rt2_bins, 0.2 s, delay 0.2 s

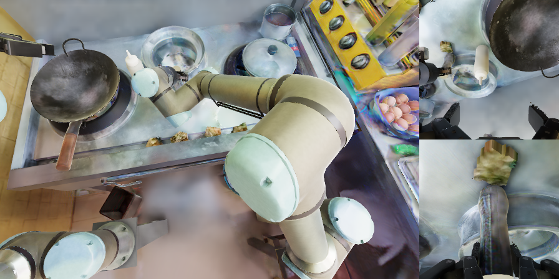R 631 80 124, 68 -21 -70, 29 96 0, 41. L 498 380 427, 60 -30 -74, 45 89 0, 88. Camera 74 12 774, 35 -5 -94, -13 -99 0

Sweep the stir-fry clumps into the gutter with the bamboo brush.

0 128 129 128 128 128 128 252 128 128 128 128 128 128 0
